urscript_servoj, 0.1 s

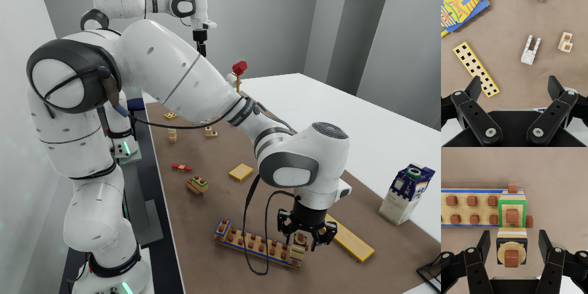R joints -5 0 -17 -131 -1 132 -71, 479 -592 89, 0 0 -100, 77 -63 0, 62. L joints 8 -15 -11 -106 -2 94 7, 487 397 354, 3 1 -100, -11 -99 -1, 88. Camera 146 -903 647, 28 80 -53, 95 -33 0
servoj([-0.0906, -0.0050, -0.2892, -2.2932, -0.0133, 2.2965, -1.2371]) # right
rq_move(75) # right
servoj([0.1384, -0.2563, -0.1965, -1.8551, -0.0430, 1.6456, 0.1203]) # left
rq_move(0) # left

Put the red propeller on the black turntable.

servoj([-0.0900, -0.0348, -0.2892, -2.2825, -0.0146, 2.2555, -1.2291]) # right
rq_move(74) # right
